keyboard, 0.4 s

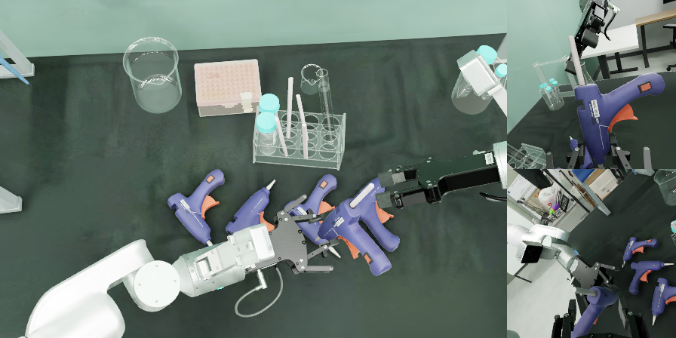R 176 803 364, -92 40 -4, 23 61 76, 54. L 102 901 344, 92 15 37, 34 19 -92, 31. Camera 1071, 0 90 44, 100 0 0

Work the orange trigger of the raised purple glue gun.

R> d9 f16 s23 k9 q1 j4 z8 L> d3 r10 s4 i14 e8 l3 x31
